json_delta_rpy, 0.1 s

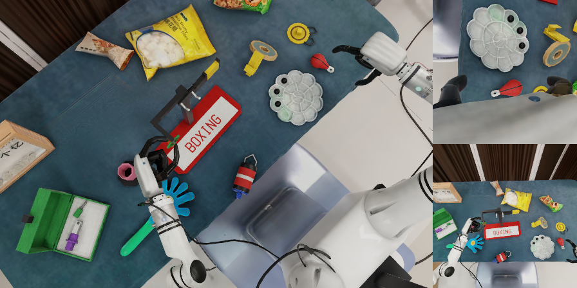R 286 -374 150, 35 41 -84, 91 4 40, 105, tips -2 71 141, -9 166 143, -18 69 92, -34 75 80, -51 77 69. L 445 116 211, 13 -99 3, 99 13 7, 14, tips -3 100 113, 16 116 144, 20 69 88, 37 74 78, 53 77 69. Camera 256 158 1052, 13 -14 -98, -69 -73 1

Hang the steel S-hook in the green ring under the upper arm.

{"left": {"position": {"x": -2.9, "y": -0.5, "z": -0.9}, "grip": 0.00}}
